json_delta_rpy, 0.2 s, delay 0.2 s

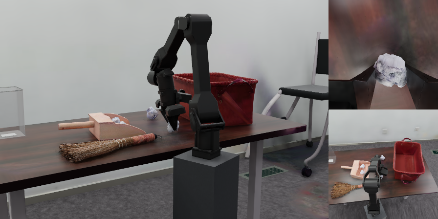R 249 -155 23, -9 -14 -99, -81 58 -1, 35. Camera -568 901 338, 62 -76 -19, -78 -63 0

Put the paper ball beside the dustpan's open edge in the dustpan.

{"arm": {"position": {"x": 0.7, "y": 0.5, "z": 4.9}, "rotation": {"roll": 0.2, "pitch": 0.5, "yaw": 0.0}, "grip": 0.00}}
